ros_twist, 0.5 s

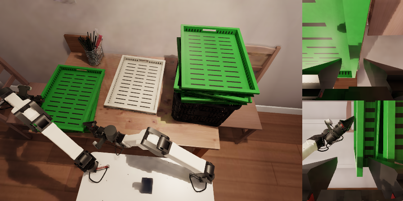R 204 373 94, 29 96 0, 0 0 -100, 53. L 360 718 90, 64 -4 -77, 5 100 -1, 44. Camera -177 -16 1004, 54 3 -84, 8 -100 2

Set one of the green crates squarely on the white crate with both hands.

right_twist: {linear: {x: 0.003, y: 0.019, z: 0.002}, angular: {x: 0.01, y: 0.00, z: 0.01}}
right_gripper: {position: 0.012}
left_twist: {linear: {x: 0.008, y: -0.001, z: -0.020}, angular: {x: 0.00, y: 0.00, z: -0.01}}
left_gripper: {position: 0.000}
